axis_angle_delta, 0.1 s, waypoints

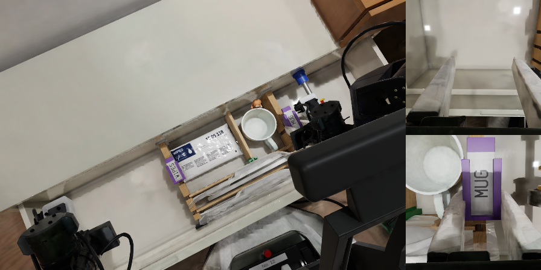R 321 -182 -83, 50 9 -86, 4 -100 -8, 34. L 275 349 102, 34 2 -94, 5 -100 0, 59. Camera 251 119 762, 17 -7 -98, -40 -92 0

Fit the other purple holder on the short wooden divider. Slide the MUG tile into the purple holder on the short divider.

right position: -0.6 -0.4 -0.6; rotation: 0.98 0.16 0.13 5.2; gripper: 0.0
left position: 0.0 0.1 0.1; rotation: -0.52 -0.67 -0.53 0.2; gripper: 6.0
